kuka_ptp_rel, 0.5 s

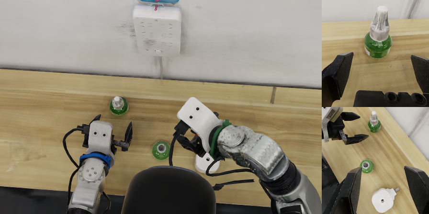R joints -51 -31 18 -31 57 91 2, 259 -12 204, 31 57 -76, 87 -49 -1, 49. L joints -4 10 -2 12 -7 4 -4, 290 154 48, 87 -10 -49, -10 -99 1, 70. Camera 15 7 1175, 28 4 -96, 14 -99 0

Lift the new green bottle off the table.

R: PTP_REL {A1 0.11, A2 0.09, A3 0.00, A4 -0.04, A5 0.01, A6 0.00, A7 -0.10}
R: GRIP(48.1)
L: PTP_REL {A1 -3.01, A2 0.02, A3 0.40, A4 5.65, A5 -0.10, A6 -2.67, A7 -0.40}
L: GRIP(70.5)
